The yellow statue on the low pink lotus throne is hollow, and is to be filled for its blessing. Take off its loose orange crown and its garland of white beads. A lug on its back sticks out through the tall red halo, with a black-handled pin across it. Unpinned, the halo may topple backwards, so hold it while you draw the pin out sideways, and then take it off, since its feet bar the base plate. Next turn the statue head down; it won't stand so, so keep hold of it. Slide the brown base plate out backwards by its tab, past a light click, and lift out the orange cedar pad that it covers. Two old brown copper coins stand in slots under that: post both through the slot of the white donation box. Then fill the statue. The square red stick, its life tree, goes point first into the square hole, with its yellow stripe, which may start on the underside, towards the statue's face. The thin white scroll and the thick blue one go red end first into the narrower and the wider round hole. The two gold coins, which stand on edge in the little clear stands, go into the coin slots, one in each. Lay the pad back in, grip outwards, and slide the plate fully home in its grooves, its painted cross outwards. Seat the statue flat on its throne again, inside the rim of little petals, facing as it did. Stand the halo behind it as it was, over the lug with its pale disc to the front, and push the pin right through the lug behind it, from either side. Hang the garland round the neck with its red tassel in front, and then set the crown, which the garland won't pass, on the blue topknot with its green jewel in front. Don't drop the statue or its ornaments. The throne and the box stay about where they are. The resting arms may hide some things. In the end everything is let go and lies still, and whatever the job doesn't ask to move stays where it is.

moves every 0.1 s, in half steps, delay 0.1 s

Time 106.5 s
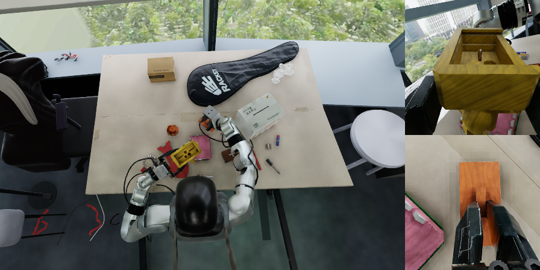C570 R504756357453581536565504576008e538706299 L478712306582487556557534425062e429729237

R500520504
R498516500
R498508500
hold
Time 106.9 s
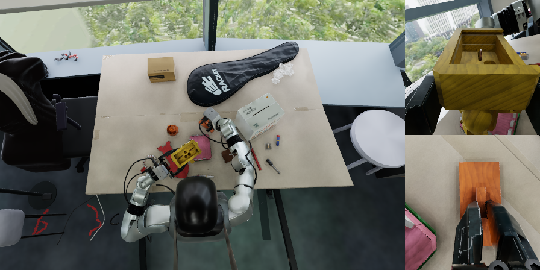C570 R504758357453580536565504576008e537708299 L478712306582487556557534425062e429729237

hold
R496500498500496498515
R496500498500496498515
R496500498500496498512
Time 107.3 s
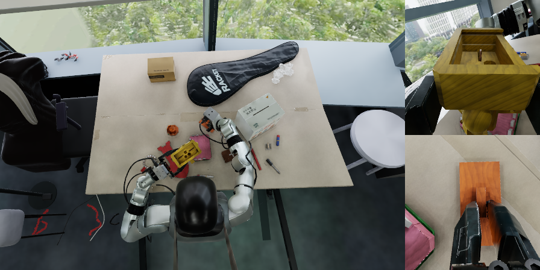C570 R504758357453581536565503576021e537708299 L478712306582487556557534425062e429729237

R496498500
R496496502
R496496502
hold
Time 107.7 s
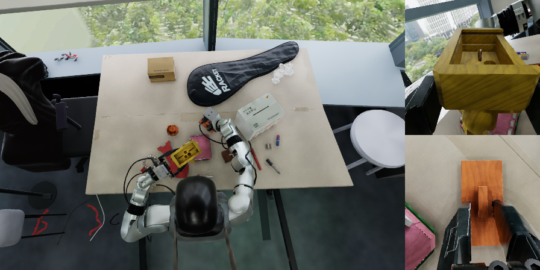C570 R503758357453581536564503577021e537707299 L478712306582487556557534425062e429729237

R508480494
R515460491
R511446483
R511448479
